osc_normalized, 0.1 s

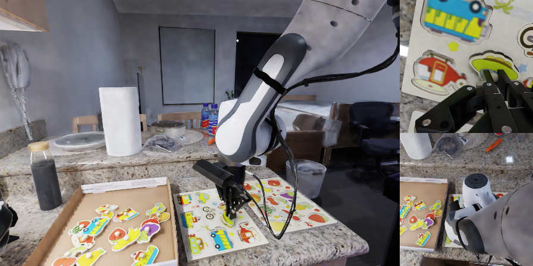R 429 107 28, -1 0 -100, 99 13 -1, 12. Camera 10 421 413, 87 -43 -25, -44 -90 0

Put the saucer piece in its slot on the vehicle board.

[0.001, 0.002, -0.002, 0.000, 0.000, 0.000, 1.00]
